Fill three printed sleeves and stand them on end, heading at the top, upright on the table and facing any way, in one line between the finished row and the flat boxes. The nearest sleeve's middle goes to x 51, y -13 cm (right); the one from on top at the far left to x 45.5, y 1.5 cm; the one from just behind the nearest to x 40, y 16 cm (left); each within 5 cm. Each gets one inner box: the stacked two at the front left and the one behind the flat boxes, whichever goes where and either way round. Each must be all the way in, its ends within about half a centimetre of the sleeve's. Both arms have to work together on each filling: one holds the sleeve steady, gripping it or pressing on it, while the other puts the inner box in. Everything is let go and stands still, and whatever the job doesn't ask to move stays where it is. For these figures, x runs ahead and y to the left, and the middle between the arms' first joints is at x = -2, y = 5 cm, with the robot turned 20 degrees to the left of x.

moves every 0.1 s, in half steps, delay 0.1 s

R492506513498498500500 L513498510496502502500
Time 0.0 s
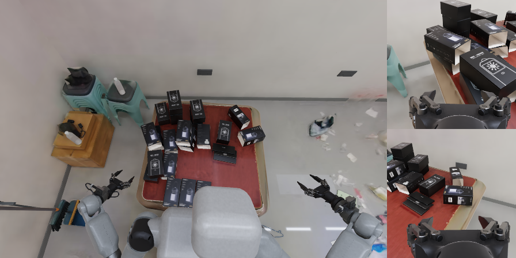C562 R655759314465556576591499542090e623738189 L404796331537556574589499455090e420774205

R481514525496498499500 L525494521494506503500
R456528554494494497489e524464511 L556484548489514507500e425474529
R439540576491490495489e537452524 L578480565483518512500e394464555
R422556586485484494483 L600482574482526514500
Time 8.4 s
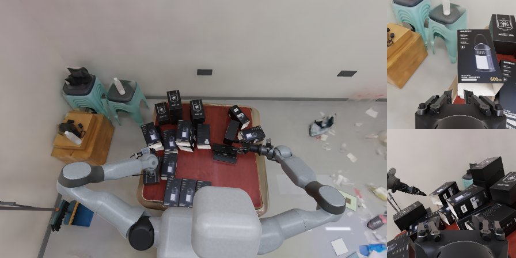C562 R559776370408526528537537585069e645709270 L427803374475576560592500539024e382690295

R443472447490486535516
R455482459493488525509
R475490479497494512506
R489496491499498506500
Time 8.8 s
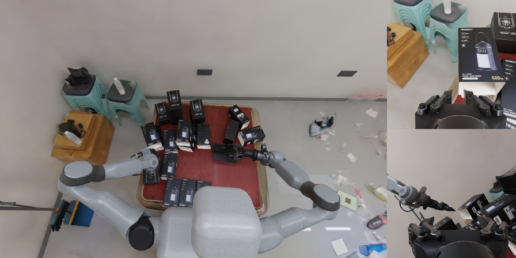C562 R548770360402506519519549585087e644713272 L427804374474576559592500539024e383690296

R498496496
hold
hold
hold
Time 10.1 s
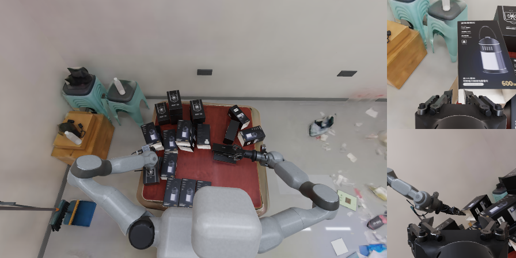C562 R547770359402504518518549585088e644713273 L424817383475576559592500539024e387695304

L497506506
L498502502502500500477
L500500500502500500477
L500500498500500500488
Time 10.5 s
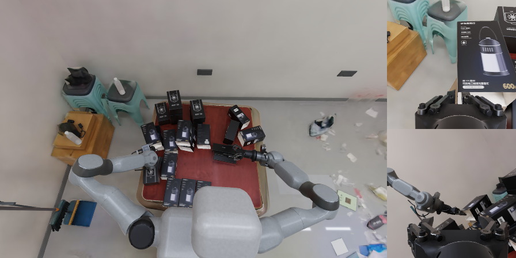C562 R547770359402504518518549585088e644713273 L423818384475576560592500539007e388696305

hold
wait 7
L498486498
L498472498
L510438501506502501500
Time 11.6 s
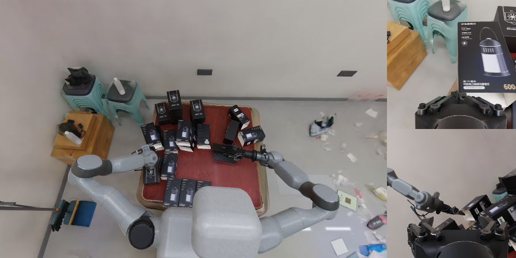C562 R547770359402504518518549585088e644713273 L423816383475576560592500539001e387695304

L520412502510504503500
L540400499519512506500
L550396496523518509500
L565430484522530513500
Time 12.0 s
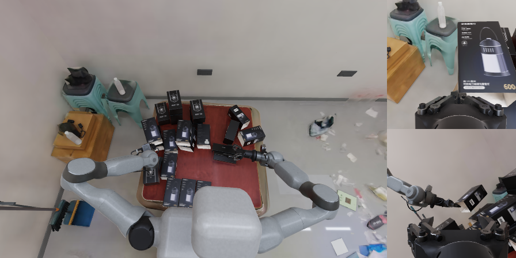C562 R547770359402504518518549585088e644713273 L428798383475569568594501534001e385689299

L575454487525540519500e507494505
L576478479523544521500e512500519
L580484480523546519500
L576488479525546519500
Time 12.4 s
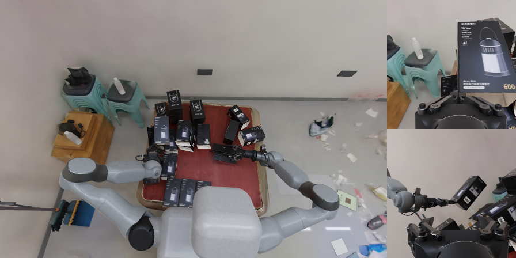C562 R547770359402504518518549585088e644713273 L442788381489551585599511506001e386687300

L576486481527544519500
L574490479527542519500
L576486481528542517500e511528523
R488500503 L572488481528540515500e499540512
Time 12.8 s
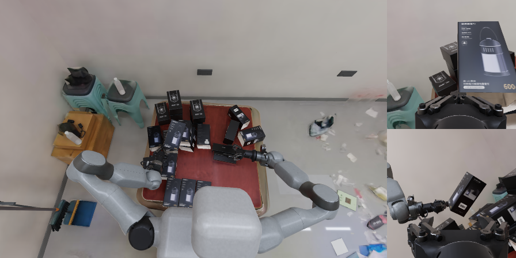C562 R547770359402504518518549585088e644713273 L459784378514532594593527477001e392687307

R474500505 L567488486530538512500
R447500509 L569486487531538510500
R427502511 L571486485533538510500e499546510
R426500507 L565488488531534508500e490554499
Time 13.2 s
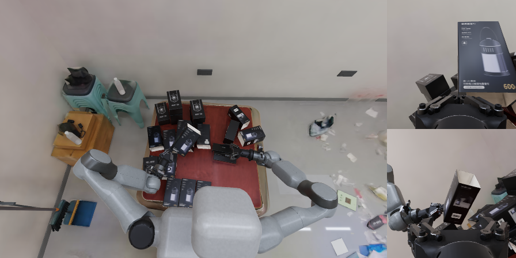C562 R541770361402504519519549585088e643713275 L475780374540512591580543459001e394694311

R436500506 L553488491529528505500
R460500505 L544490497522522501500
R478500501 L534494498516516500500e496534499
R492502501 L520494500510508501500e484530486
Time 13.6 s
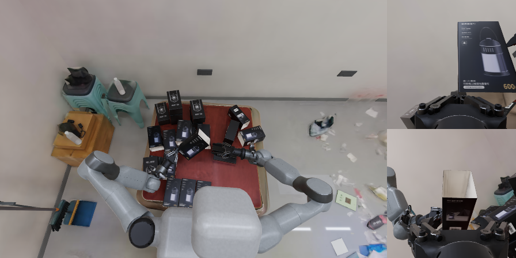C562 R531770362402504518518549585088e641714280 L486777371557497582570554453001e393702312

L504498503
L504498501
L504498501
hold
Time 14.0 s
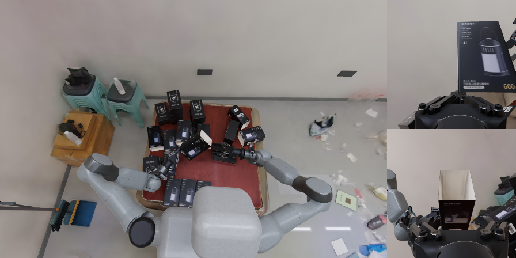C562 R530770362402504518518549585088e640714281 L488777371559495581569555453001e392705310

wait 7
R482500502498498500500
R464500504
R450500506
R446500505
R448502504
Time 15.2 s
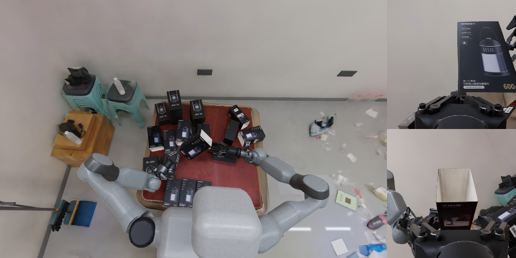C562 R523770364402504518518550585088e638715285 L488777371559495581569555453001e392705310

R450502506
R463502507
R472502505
R484502504
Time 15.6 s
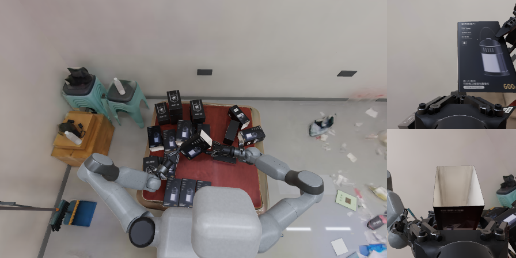C562 R514771365402504518517550585088e635716289 L488777371559495581569555453001e392705310

R492502503
R498500502500500502460
R500500502500500502460
R502502500500500500460
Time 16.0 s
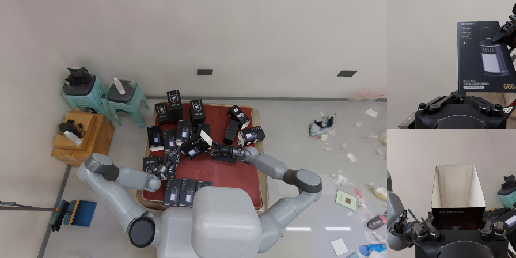C562 R513771365402503517517550585076e634716291 L488777371559495581569555453001e392705310

R500500498500498500460
R500500498500498500460
R500500498500500500460
hold
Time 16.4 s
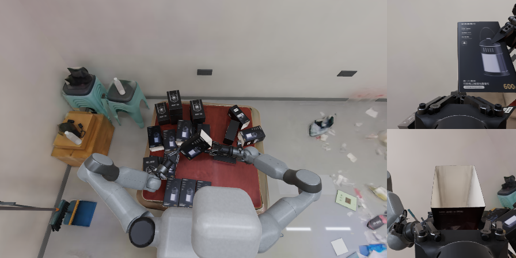C562 R513771366402503517516550585074e634717291 L488777371559495581569555453001e392705310

hold
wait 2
L498500500500502500525
L498500500500502500525
L496500502502500500519
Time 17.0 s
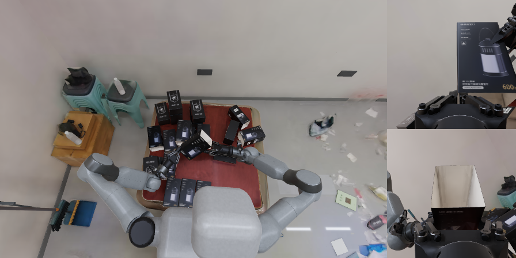C562 R513771365402503517516550585074e634717291 L489777371560495580569555453013e392705310

L496502502502498500505
L496502502
hold
hold
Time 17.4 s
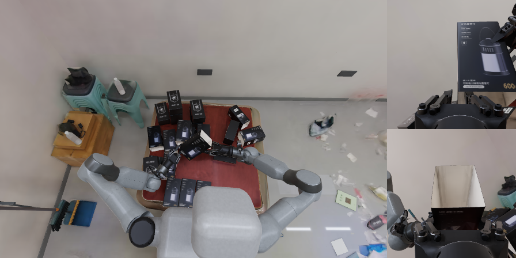C562 R513771365402503517516550585074e634717291 L488777371559494580569555453025e391706309

L479502474
L459504449
R504502500 L439516431e433514416
R506504499500500496490 L435516427498500502500e427516396
R535528490508500483490 L425522414504498520513
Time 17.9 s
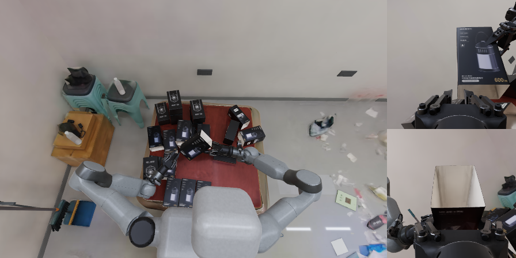C562 R513771365402503517517550585074e635716290 L480778360560493580568556453025e383707298

R564546478515500472490 L426520404510500533513
R591562473518502464490 L427516416510502535522e441484330
R559536485509502479490 L453510443507500523515e469486393
R563536484511502476490 L452508433511500525509
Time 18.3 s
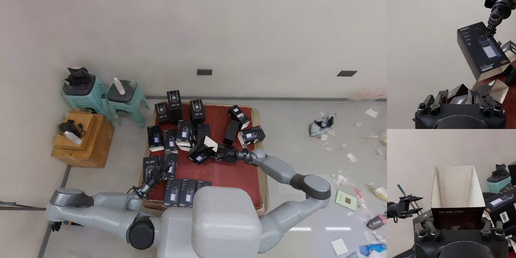C562 R525782360404521518525538589074e640712282 L466782342562502578553573456045e371703274

R583560470518496464490 L438510407515506538516
R607570467517496460490 L426524392514510547514
R605570469517494458490 L428524392514510545522e514458516
R603568467517492458490 L424526392516510544515e501474490
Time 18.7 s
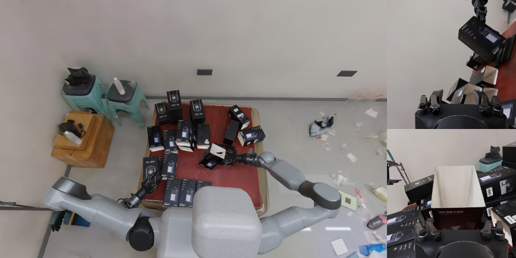C562 R543796354412544517528520594074e644709272 L454784324565509576529589465064e375693281

R595564470515492462490 L423534413517508538518
R587562473512492466490 L425546431516508532512
R558554481507494477490 L426566459521504522511e469550431
R531544490504498487490 L427582483522502515506e464574404
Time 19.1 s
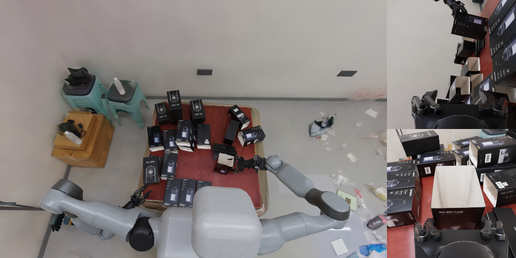C562 R561810347425565517524503597074e646708264 L439791307566515573503597477085e373694276

R511536495 L431592511521498509500
R503530496 L435594526521498504500
R500516498 L447576527518496502500
R498506500 L455560524515496504500
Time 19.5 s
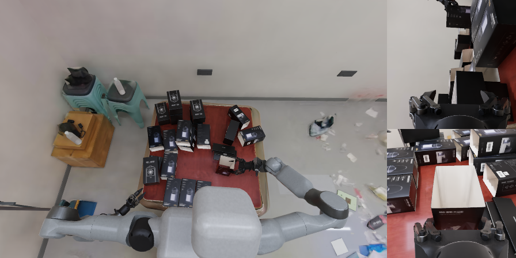C562 R564816347428567518524500597074e646708264 L427808308566507575499600491089e368712256

L474536515508498503500
L485518510
L495506505
hold
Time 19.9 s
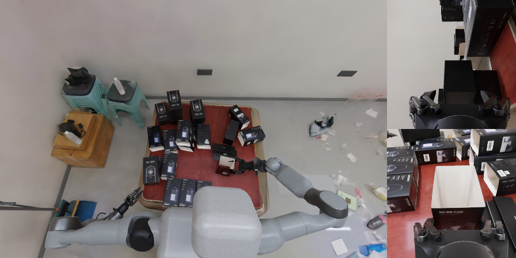C562 R564817347428567517524500597074e646708265 L423815311565504576498600497089e369721248

hold
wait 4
L512500513
L524500527
L533496538
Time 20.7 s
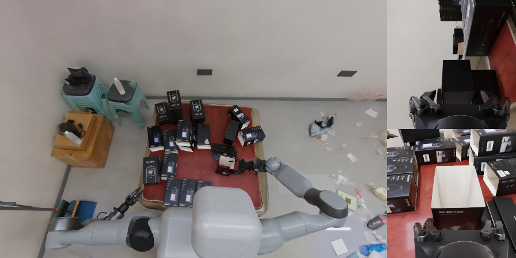C562 R564817347428567517524500597074e646708265 L424816312565505576497600496089e369721248

L537496540
L535496538
L533498536
L526500529e504520481
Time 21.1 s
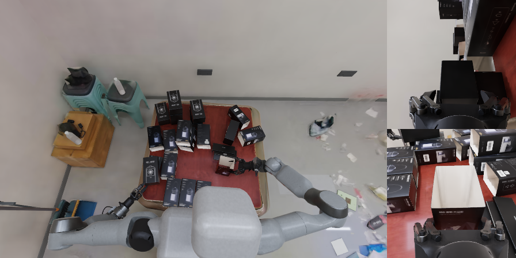C562 R564817347428567517524500597074e646708265 L430816320565505576497600496089e369724247

L521498522e504518481
L509500511
L507500505
L504500501502502500460
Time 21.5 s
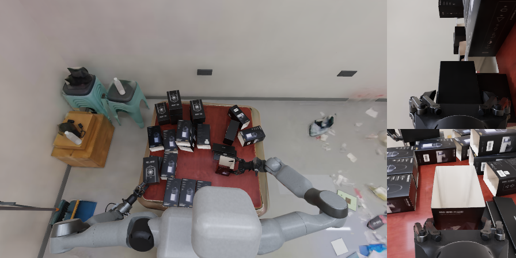C562 R564817347428567517524500597074e646708265 L434816324565504576497600497089e370726244

L502498500502502500460
L498498500500500500460
L500498500500500500460
L500498500500500500460
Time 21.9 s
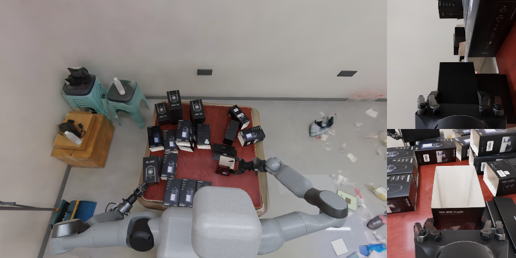C562 R564817347428567517524500597074e646708265 L434816324565504576497600497068e370727244

L500498500500500500460
L500482500
L500468500
L522448513497502492490
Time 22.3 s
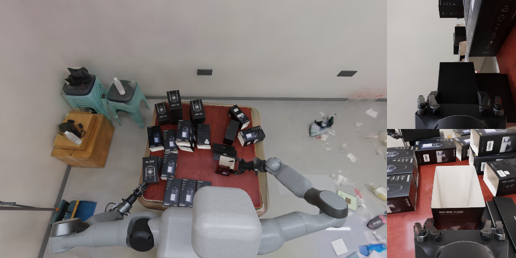C562 R564817347428567517524500597074e646708265 L433815324565504576497600497068e369724246

L543438525490502485490
L574436545481506474490
L596440559474508467490
L601432570476508465490
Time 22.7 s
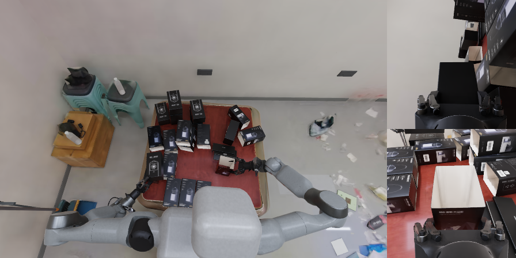C562 R564817347428567517524500597074e646708265 L443805331567505574510598484068e368717251

L601432570476508465490
L601432570476508465490
L603432568474508465490
L601430564474508469490
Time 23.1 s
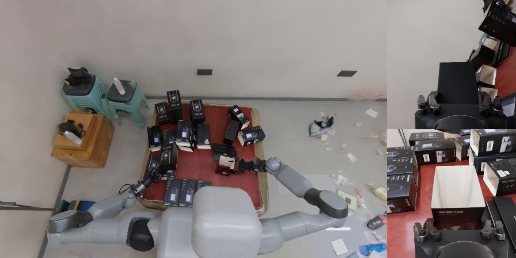C562 R564817347428567517524500597074e646708265 L464794345572504569532587463068e369723250

L600428556472512471490e520578485
L602426544471516475490e520572498
L599424536472518481490
L603424520471522490490
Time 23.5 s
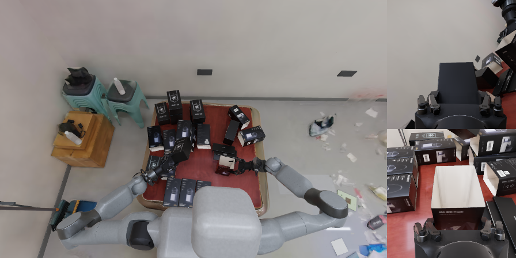C562 R564817347428567517524500597074e646708265 L484782356579506561542568440068e373737250

L604426507469524496490
L604424491470530502490
L604422481470534506490e546570581
L605420471474536515490e559568606
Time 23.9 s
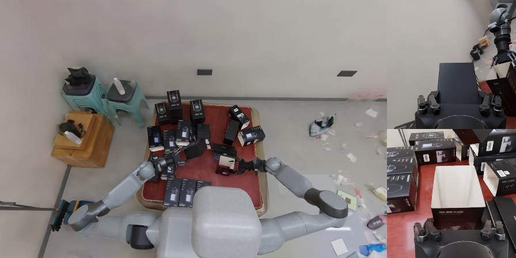C562 R564817347428567517524500597074e646708265 L505770356589520541527549417068e379748262

L606418463476538519490
L604418459479538523490
L602426461481536527490
L595442468485530524490
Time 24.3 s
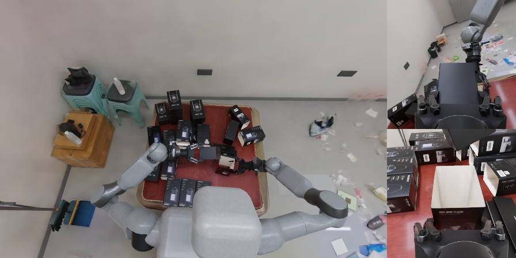C562 R564817347428567517524500597074e646708265 L527756347591541510496532405068e394756289

L588460477487524522490
L577488490488516518490
L571504501490512513490
L559524507489506511490
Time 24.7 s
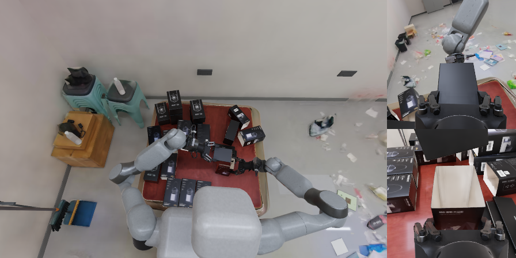C562 R564817347428567517524500597074e646708265 L544749342584553491476521405068e412750314

L554528512491502507490e541476537
L533522510493500505490
L519514508
L508506503
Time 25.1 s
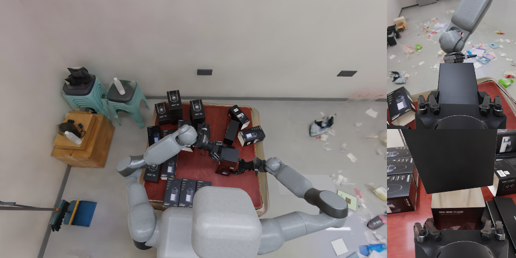C562 R564817347428567517524500597074e646708265 L554754344581556486473515405068e421746321

L504502500e497488504
L500500500e495488505
L496502502
L498502502
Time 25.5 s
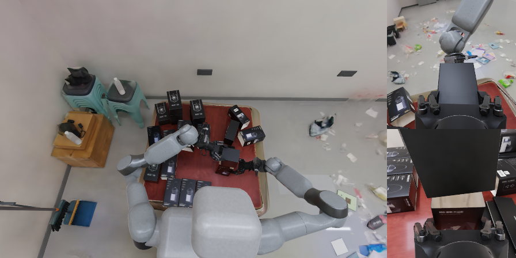C562 R564817347428567517524500597074e646708265 L555754344581556486473514405068e421745322

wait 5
L496512500
L492520501504500500490
L494524497
L497522494e481490494
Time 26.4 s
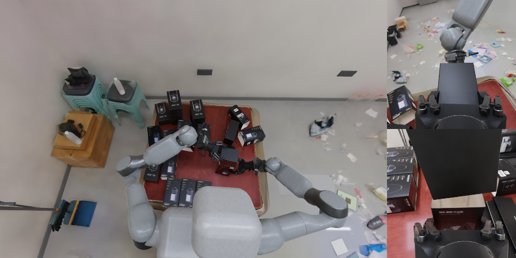C562 R564817347428567517524500597074e646708265 L554756344581557487474516405068e419746321

L499520494502500500490e480484498
L496520497
L497510492
L495504493
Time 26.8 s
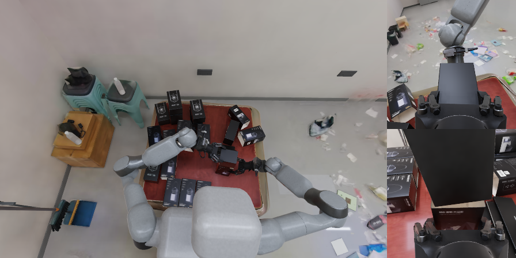C562 R564817347428567517524500597074e646708265 L553760344581557488474517405068e416744320

L489500491e478478499
L485500490e471472495
L481502490
L482502488
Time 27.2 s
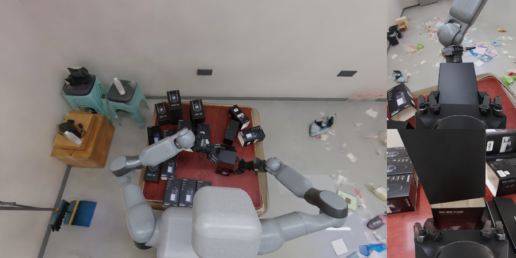C562 R564817347428567517524500597074e646708265 L551760343582556488474517405068e413741320

L491510491
R504500501 L499518494496502502490e495482505
R504500501 L506520497495502505490e502474514
R504500501 L506522501493500507490
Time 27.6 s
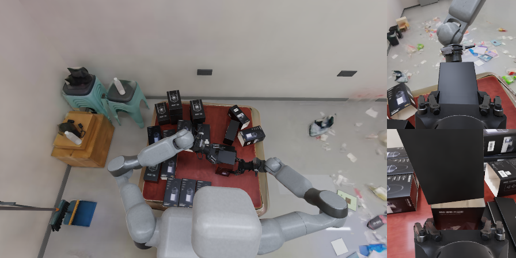C562 R564817346428567517523501597074e646708265 L550761343582556488474517405068e411739319

R504500503 L510524501493500509490
R502500504 L512520499493500509490
L514516496493502509490e517468522
L514518498493502509490e515462522
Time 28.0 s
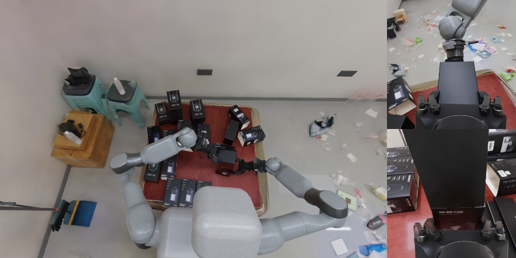C562 R564817346428567517524501597074e646708265 L552764345579560487475513404068e414737322

L512518497495502509490
L512518497495500507490
L507514495495500505490
L503512494e503484506
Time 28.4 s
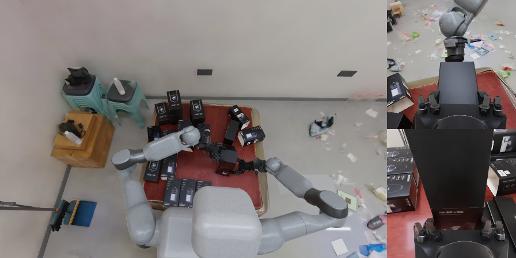C562 R564817346428567517524500597074e646708265 L554766346577563486475509404068e417732326

L501510492e499484504
L499508492
L497506492
L497506492
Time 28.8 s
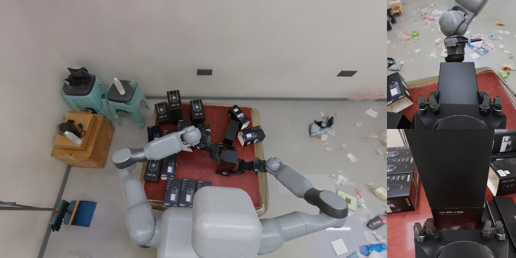C562 R564817347428567517524500597074e646708265 L555766346576563485475508404067e418730327

L497506492
L497506492
L499506492
L499506492
L506518499495502505490
L513532504491502509490
L515552508491502511490
L513566510491500511490e532488516
L509574507493500507490e521494509
